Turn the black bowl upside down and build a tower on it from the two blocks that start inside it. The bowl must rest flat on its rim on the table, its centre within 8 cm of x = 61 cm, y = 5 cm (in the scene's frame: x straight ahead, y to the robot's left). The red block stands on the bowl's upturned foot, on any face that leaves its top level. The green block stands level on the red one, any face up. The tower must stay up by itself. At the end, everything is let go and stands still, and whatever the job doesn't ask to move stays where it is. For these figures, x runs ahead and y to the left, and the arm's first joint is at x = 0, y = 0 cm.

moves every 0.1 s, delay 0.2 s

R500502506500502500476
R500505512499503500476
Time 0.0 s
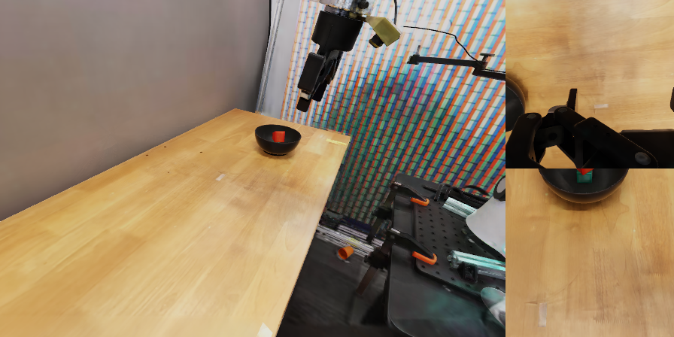C531 R530536376489599510449503414087e643423341

R499510527499508499479
R498515540498512499490
R495521558498517499500
R492526571497520499500
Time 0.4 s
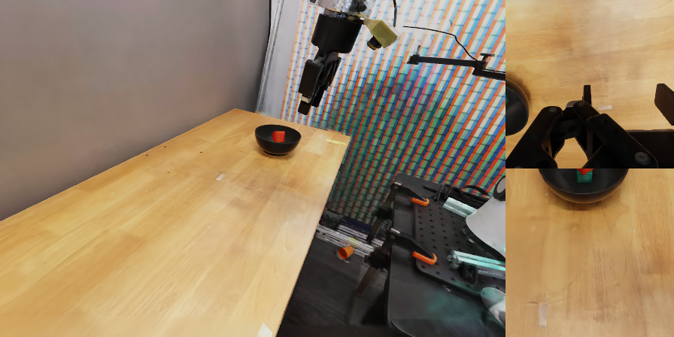C531 R531537379490599509446502416063e641423342

R490530581497523499500
R488533586496524498500
R487534588496525498500
R486535588497525498500
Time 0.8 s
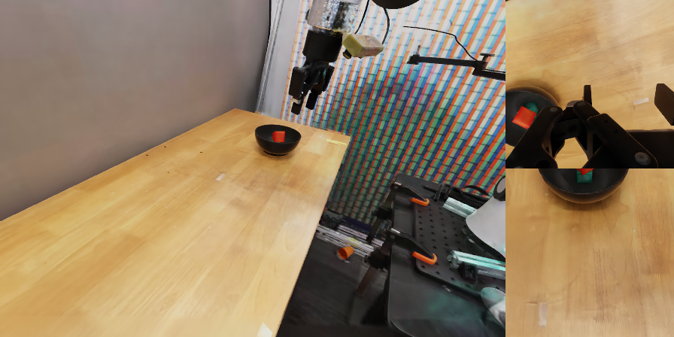C531 R532544398493599507430500428064e633424350

R485535588497525498500
R485535588497525498500
R486534586497525497500
R487533585496524497500
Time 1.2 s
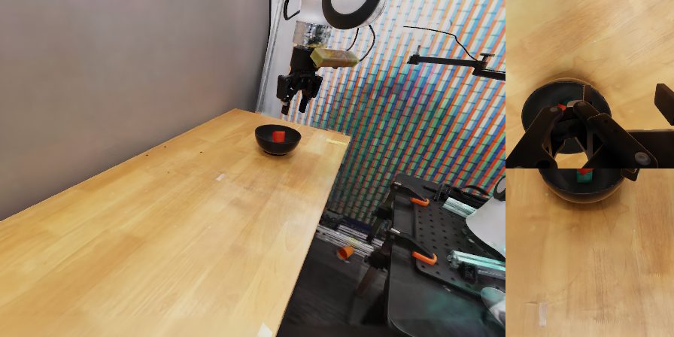C531 R532554424496600505415499448064e620429364

R488529574496522497500
R488525564496519498500
R488518546496515498500
R489512533496512499500
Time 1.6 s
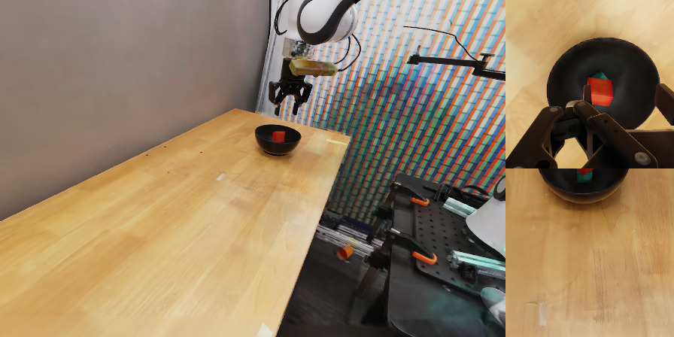C531 R531564448499600503405500468064e610438377

R490505519497508499500
R492501510498505499500
R495498504498504499500
R497497502498503500500
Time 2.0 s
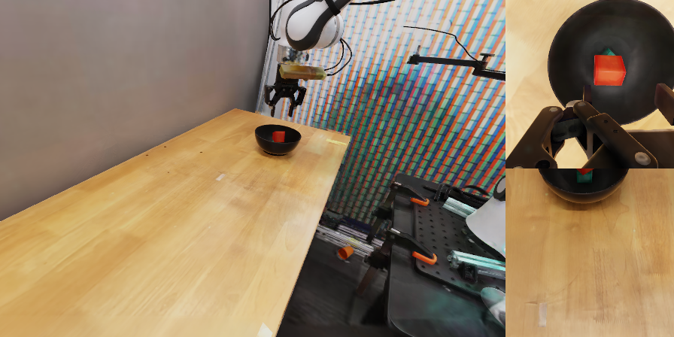C531 R529569458500600501403500478064e605445384

R498497501498503500500
R498498501
R499498501
hold
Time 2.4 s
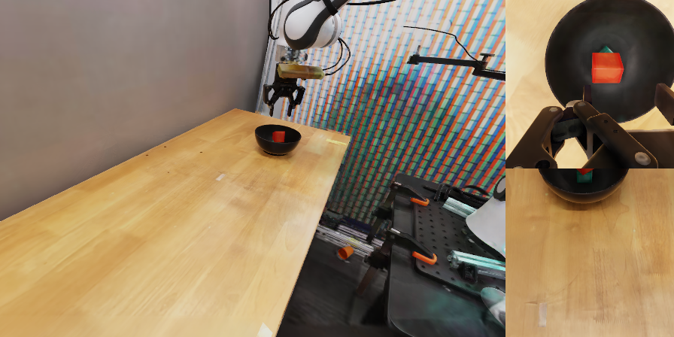C531 R528568458500600501402500479064e605446385

hold
hold
hold
hold
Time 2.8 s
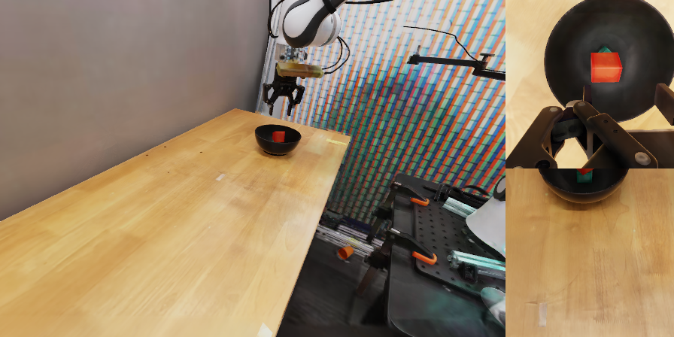C531 R528568458500600500402500481064e604446385

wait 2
R501505500
R502510501
R503523502
R504535503
R502544504
R502549504
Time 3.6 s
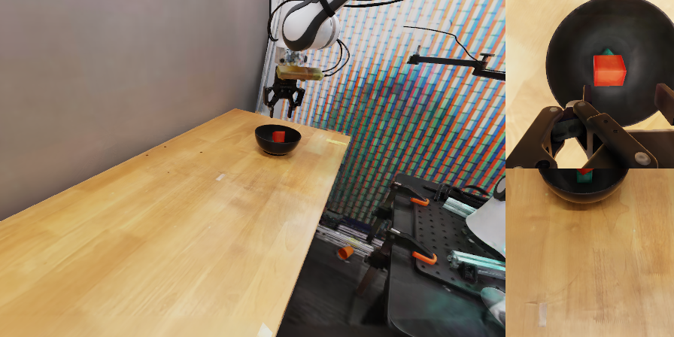C531 R529571458501600499402501481064e603448386

R500544504
R499536503
R498523503
R496513504502498502500
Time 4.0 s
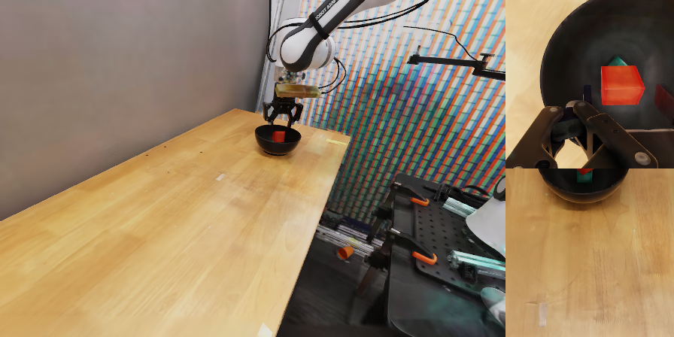C531 R530585458502600498402501482064e600453390

R496504504502498502500
R496500504502498502500
R496499504502498502500
R497500503
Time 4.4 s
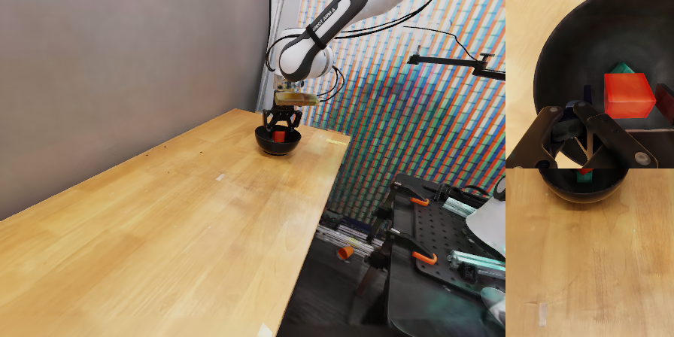C531 R531589458502600498402501482064e599456391

R498501503
R499501502
hold
hold
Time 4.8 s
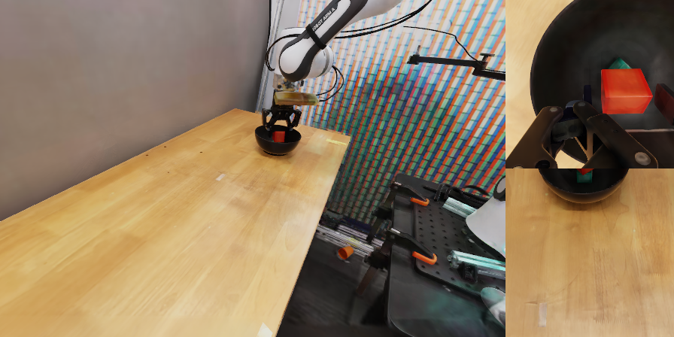C531 R530589459501600499402501482064e599456391

hold
R502500499
R502500499
R502499499
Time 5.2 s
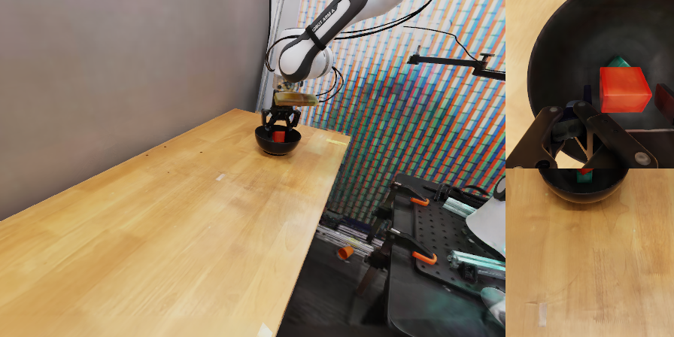C531 R529589460500600500402500480064e599456391

hold
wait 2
R500498499500500500460
R500498499500500500460
R500498499500500500460
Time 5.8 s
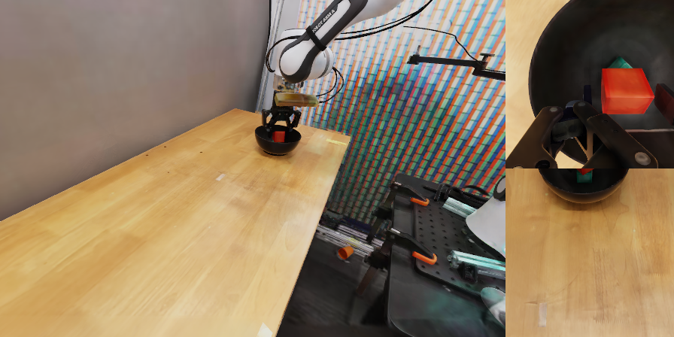C531 R530590459500600500402500480062e599456391

R500498499500500500460
R501494499500500500460
R501490498500501500461
R506481493500505500461
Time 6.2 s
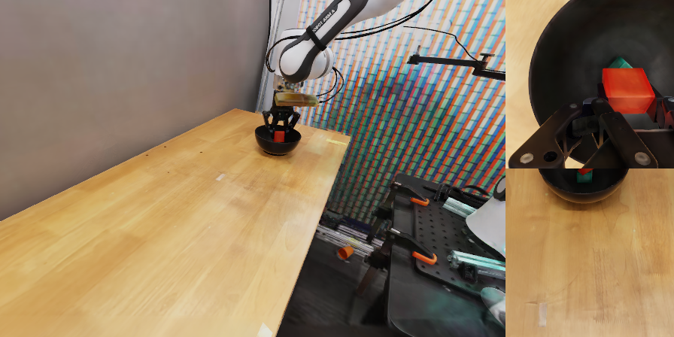C531 R530590460500600500402500480039e599456391

R512473488500508499461
R523468476499517499490
R533465465499524499490
R545472452499532499490
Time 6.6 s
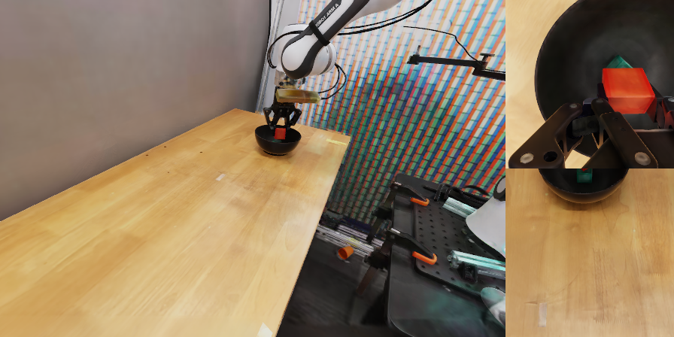C531 R531585459499600501401499483039e601452389

R552479442499537499490
R554495438500538500490
R553508439500539500490
R546523448500534501490
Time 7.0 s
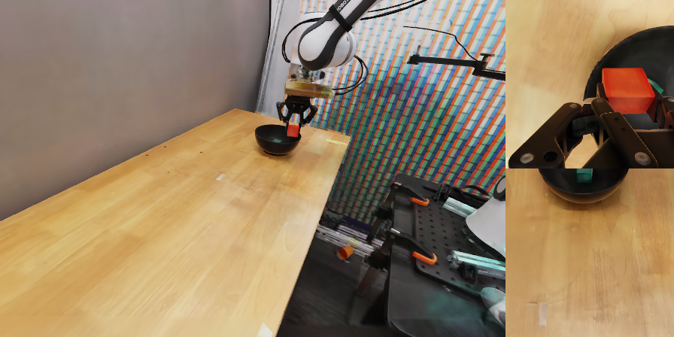C531 R542579448501600500401501512039e607442381

R538534458500530501490
R525539472500523501490
R515541484501517500490
R505536494501511500490
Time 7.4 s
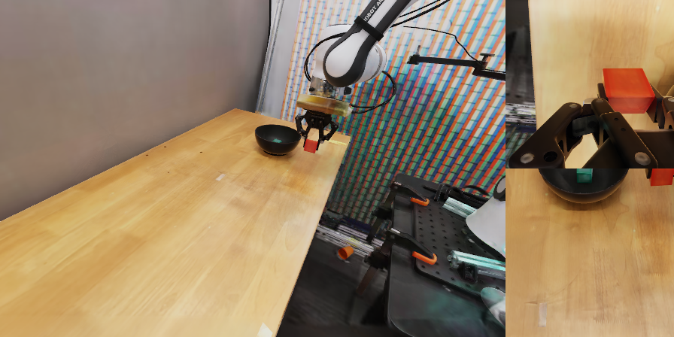C531 R556586432500600499409501541039e611437375

R498532500501508500490
R494524503500506500490
R492517503500505500490
R490510504500504500490
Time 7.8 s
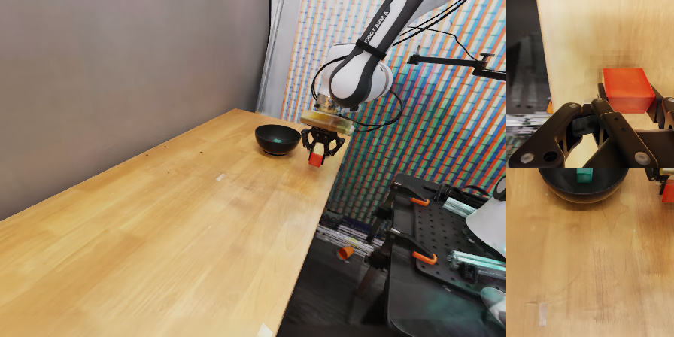C531 R560595428500600500413500549039e608439377

R489506504500504500490
R489505504500503501490
R489505503500503500490
R490505503500503500490
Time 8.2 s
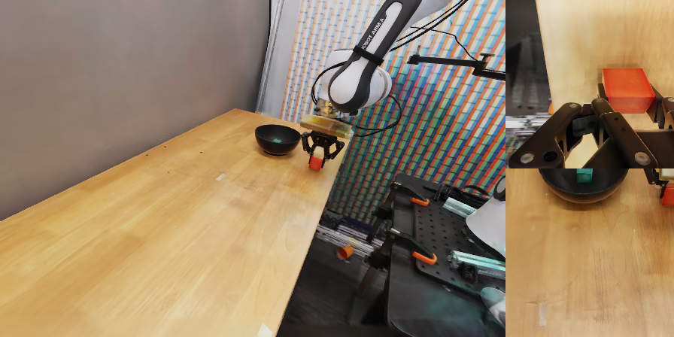C531 R561598428500600500413501550039e606441378

R491505503500503500490
R494504502
R498503501
hold
